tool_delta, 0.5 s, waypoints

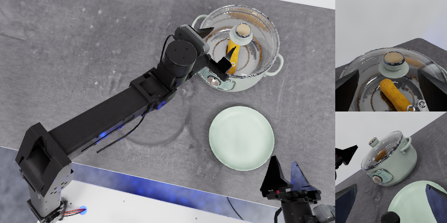R 273 607 39, -3 21 98, 78 62 -11, 88. L 136 579 344, 72 22 66, 68 -1 -73, 73. Camera 806, 0 96 26, 100 0 0

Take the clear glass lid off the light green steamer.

R500500500 L496504519499498501499
